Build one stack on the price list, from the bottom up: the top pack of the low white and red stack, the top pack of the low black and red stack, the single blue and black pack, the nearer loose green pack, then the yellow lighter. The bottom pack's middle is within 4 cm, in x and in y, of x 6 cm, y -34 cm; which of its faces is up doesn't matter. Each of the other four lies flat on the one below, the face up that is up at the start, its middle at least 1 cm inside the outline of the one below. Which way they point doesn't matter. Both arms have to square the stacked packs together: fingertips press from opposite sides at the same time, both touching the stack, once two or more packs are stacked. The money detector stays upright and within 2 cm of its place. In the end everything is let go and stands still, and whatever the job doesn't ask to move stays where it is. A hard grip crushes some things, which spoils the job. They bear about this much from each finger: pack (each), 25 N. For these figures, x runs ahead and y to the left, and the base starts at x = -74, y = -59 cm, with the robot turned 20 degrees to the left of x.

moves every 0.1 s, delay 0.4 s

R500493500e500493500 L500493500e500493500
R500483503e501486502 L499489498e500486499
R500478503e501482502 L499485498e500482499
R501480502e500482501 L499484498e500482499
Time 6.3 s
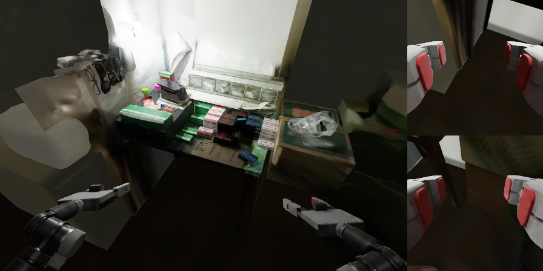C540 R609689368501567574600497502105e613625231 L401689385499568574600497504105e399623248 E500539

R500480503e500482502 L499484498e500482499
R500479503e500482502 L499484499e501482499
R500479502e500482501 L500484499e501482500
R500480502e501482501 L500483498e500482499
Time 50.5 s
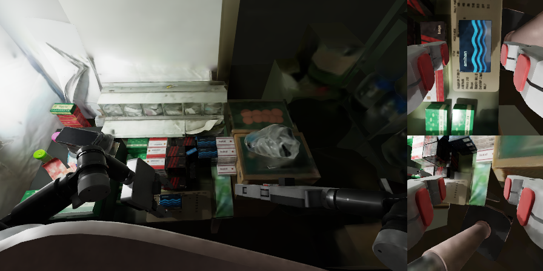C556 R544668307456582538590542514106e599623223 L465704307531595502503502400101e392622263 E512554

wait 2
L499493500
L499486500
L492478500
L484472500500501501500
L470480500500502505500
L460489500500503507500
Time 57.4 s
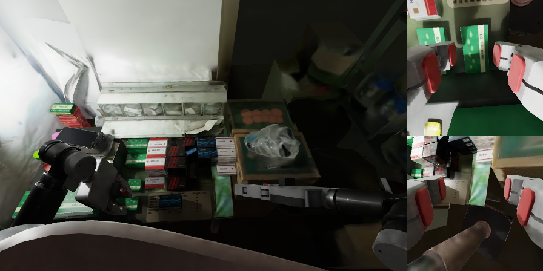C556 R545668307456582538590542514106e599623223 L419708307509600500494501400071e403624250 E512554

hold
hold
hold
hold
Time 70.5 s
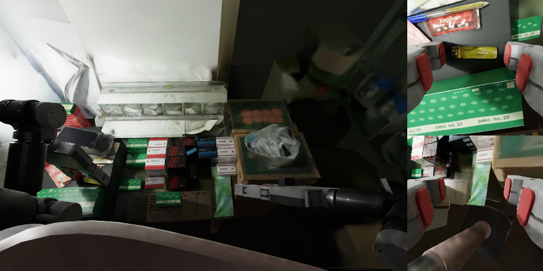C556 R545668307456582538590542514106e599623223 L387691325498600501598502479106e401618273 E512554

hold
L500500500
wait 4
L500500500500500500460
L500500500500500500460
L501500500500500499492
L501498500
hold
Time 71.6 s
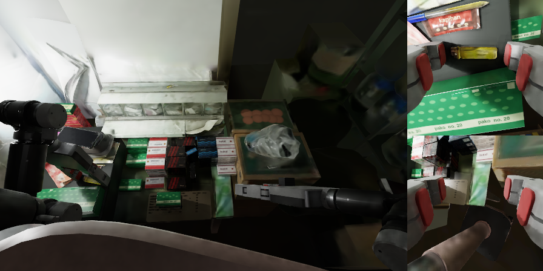C556 R545668307456582538590542514106e599623223 L387691324498600501598502479092e401618273 E512554

hold
hold
hold
hold
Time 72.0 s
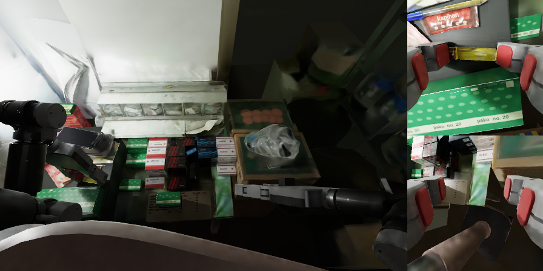C556 R545668307456582538590542514106e599623223 L387691324499600501598501479066e401618273 E512554

hold
L500495500
L500490499
L500482500
L500477501
L500482502
L500488502
L500494501
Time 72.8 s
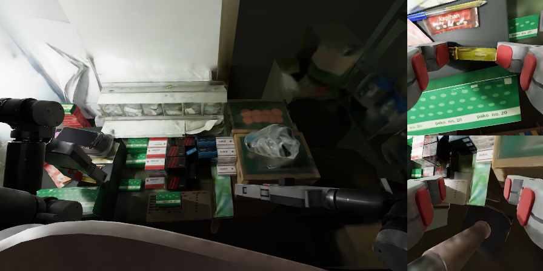C556 R545668307456582538590542514106e599623223 L387688323499600501598501479066e401617274 E512554

hold
hold
hold
L508498500
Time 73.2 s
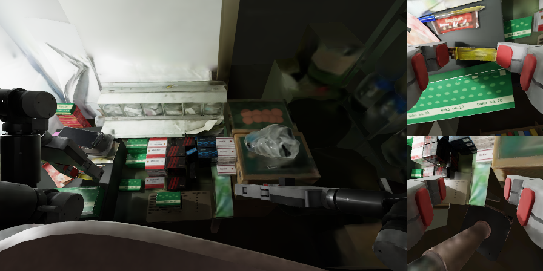C556 R545668307456582538590542514106e599623223 L387682324499600501598501479066e401616278 E512554

L516496501
L533491502
L547487503
L557489500500502500500
L560492497500503500500
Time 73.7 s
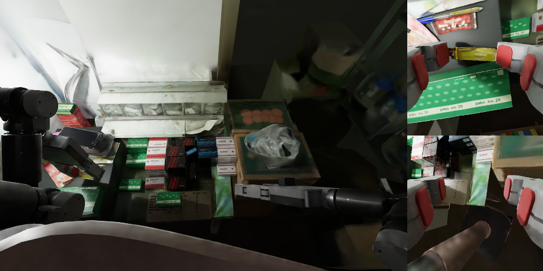C556 R545668307456582538590542514106e599623223 L389681324499600501598501479066e403615279 E512554

L560498491500509499500
L560503486500513499500
L558506481500514500500
L558507480500514500500
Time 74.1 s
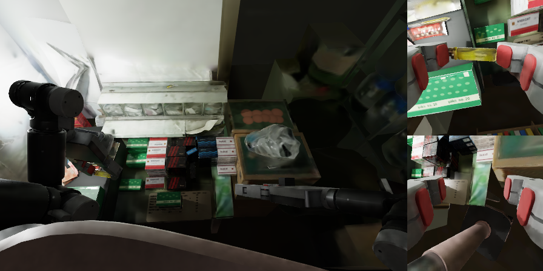C556 R545668307456582538590542514106e599623223 L409677324498600501598502479066e415614280 E512554

L557508480499514499500
L557508480499514499500e510501490
L555508480500513500500e505501494
L551508481500514500500
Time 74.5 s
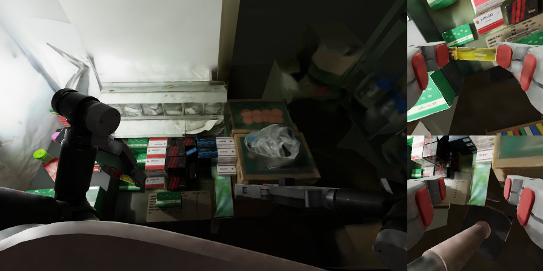C556 R545668307456582538590542514106e599623223 L433678318499600501592501462066e428615274 E512554

L539513485500510500500
L528518489500507500500
L513518494499504500500e486504506
L503515498e481505510
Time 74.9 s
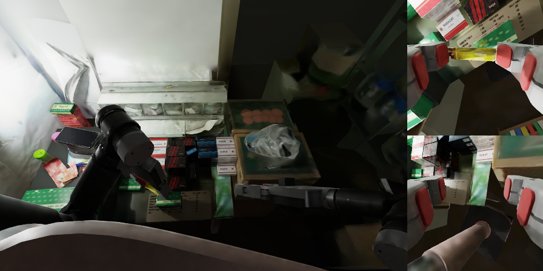C556 R545668307456582538590542514106e599623223 L457682310500600501583501444066e433615269 E512554

L498508501
hold
hold
hold
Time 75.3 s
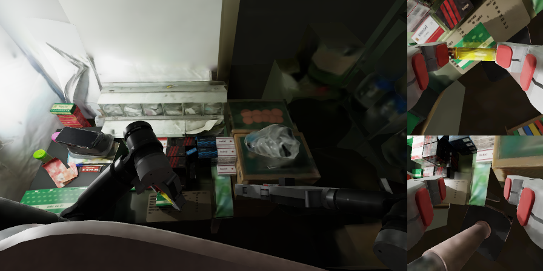C556 R545668307456582538590542514106e599623223 L467689306501600500578500437066e433616268 E512554

L500505501
L500510501
L500511501
L499510500
L499505500500500500540e492501504
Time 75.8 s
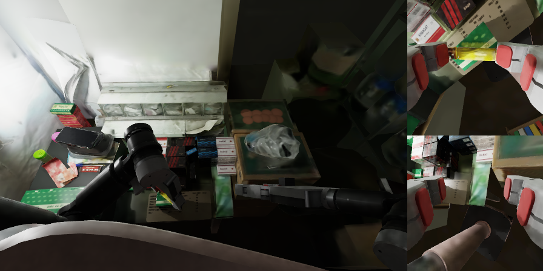C556 R545668307456582538590542514106e599623223 L467690307500600500578500437066e431616269 E512554

L500501499500500500540e493501505
L500499500501500500522
L500499500500500500508
hold
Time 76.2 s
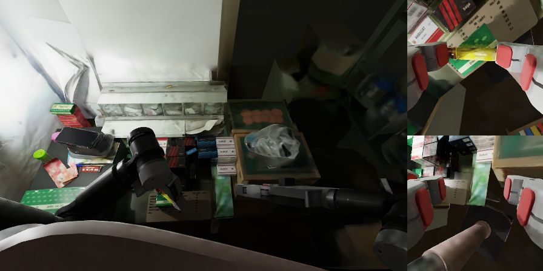C556 R545668307456582538590542514106e599623223 L467694307500600500578500437075e429617269 E512554

hold
hold
hold
hold
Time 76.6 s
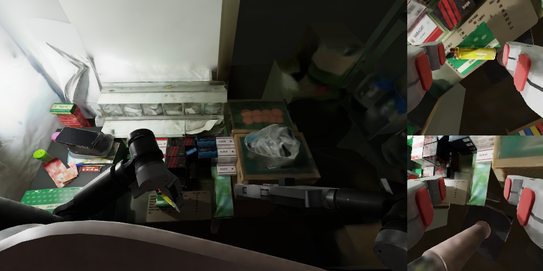C556 R545668307456582538590542514106e599623223 L467694307501600500578500437106e427617270 E512554

hold
L499492500
L499484500
R492502501 L496480500500499499500
R484505502500499500500e495499503 L491479500500498499500
R466510502499498500500e485499503 L481484500499489496500
R452515503499498500500 L474488499498481493500e480508495
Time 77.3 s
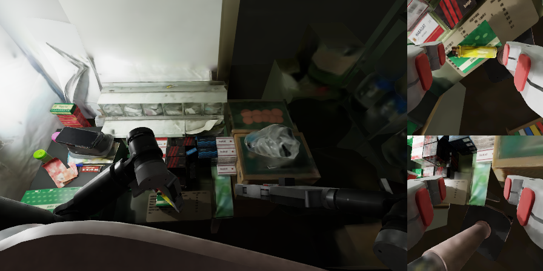C556 R545668307456582538590542514106e599623223 L467692307500600500578500437106e428617270 E512554

R444517503500497500500 L459494497497474492500e471512487
R442518503500497500500 L449497498497471491500
R442519503500497500500 L450500497497471491500
R442519503500497500500e468491506 L454501496497473491500
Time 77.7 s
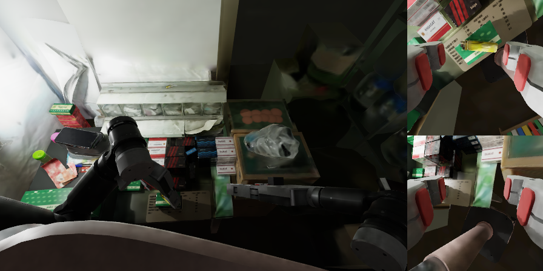C556 R535671308456582537590542515106e594623224 L462685307505600500584496446106e427618269 E512554

R455524502e475493504 L469505496497479493500e548485483
R466529502499498500500 L483509492497484494500e523490491
R482535500 L489520497499492497500
R492536499 L492530498
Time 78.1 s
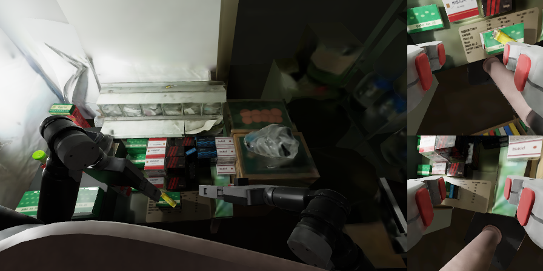C556 R510679310454582535589542518106e584621225 L441684307518598501597482482106e420621262 E512554

R498537499 L495535497e477510479
R501538499 L498536497e475509479
R502529499 L499528496
R501519499 L499519497
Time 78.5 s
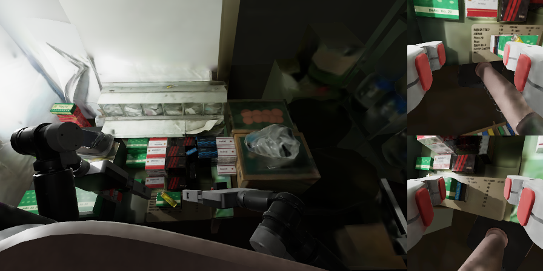C556 R497692310453582534588542520106e578619226 L434690306525597503597475501106e430618256 E512554

R501509499 L500509499
R501502499 L500502499e494501499
Le494501500
hold
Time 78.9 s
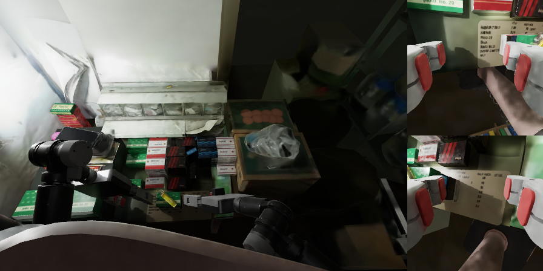C556 R497705310453582534588542520106e579620225 L433703305524597502597476501106e423621248 E512554

hold
hold
R496500500 L503499500
R493500500 L506499501
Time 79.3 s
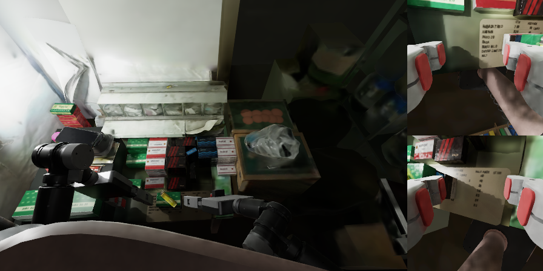C556 R497707310454582533589542520106e579620225 L433704305524597502597476501106e422621248 E512554

R491499500 L509500501
R491500499 L510500500e495502498
R491500499 L509500500e491503498
R492500499 L507500500
R495499500 L504499500
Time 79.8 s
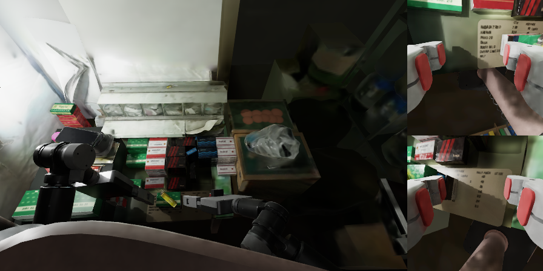C556 R496707310454582534589542520106e578620226 L435704305524597502597476501106e422621247 E512554

hold
hold
hold
hold
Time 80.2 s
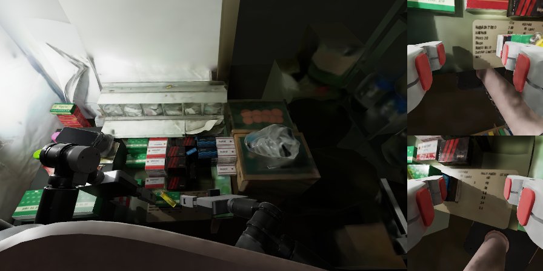C556 R493707310454582534589541520105e576619226 L437704306524597502597476501105e421622247 E512554

hold
R508499500 L492499500
R516499501 L485499499
R519488502 L481488499
R519477501 L481477500
R517464502 L482465502
R516457501 L482457502
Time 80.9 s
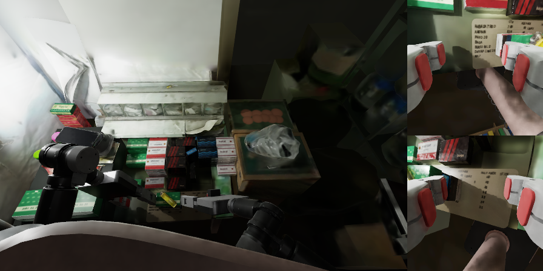C556 R494707310454582534589542520106e577619226 L437704305525597502597475501106e420622247 E512554

R511467502 L488467503
R507479502 L498478503
R504491500 L498490501
R501497500e496500497 L500497501
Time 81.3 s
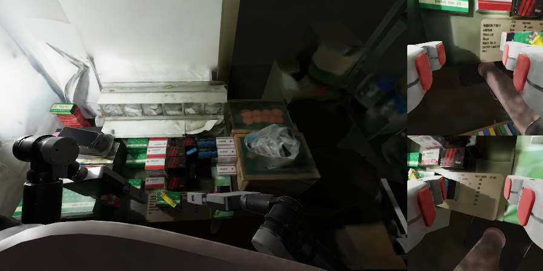C556 R502696310454582533589542519106e581620225 L428693304524597501597476500106e419622253 E512554

hold
hold
hold
hold
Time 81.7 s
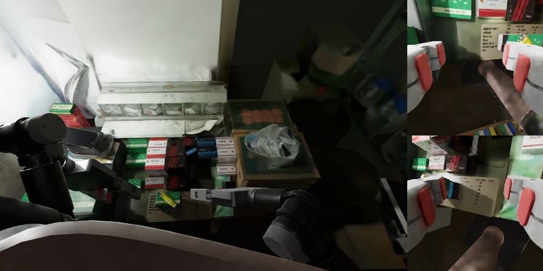C556 R505688310454582533589542520106e582620226 L426685305524597502597476501106e429617261 E512554

hold
hold
hold
hold
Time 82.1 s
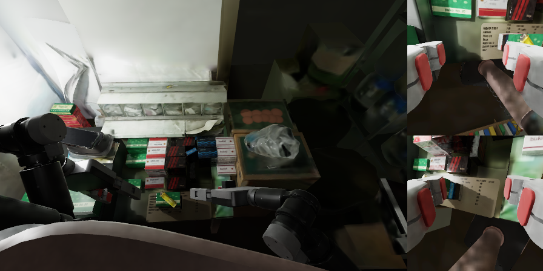C556 R505688311454582534589542520106e581620226 L426685305524597502597476501106e429617261 E512554

hold
hold
hold
hold
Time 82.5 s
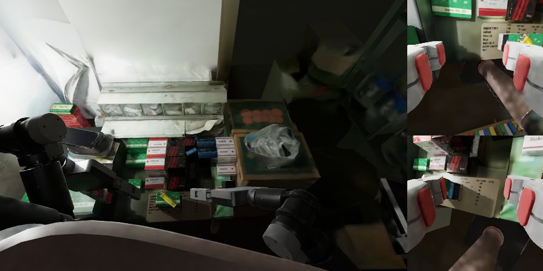C556 R505688311454582534589542520106e581620226 L426685305524597502597476501106e429617261 E512554

hold
hold
hold
hold
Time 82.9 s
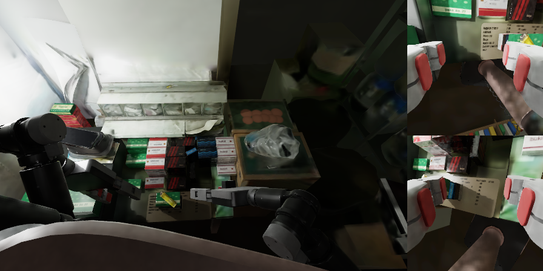C556 R505688311454582534589542520106e581620226 L426685305524597502597476501106e429617261 E512554

done
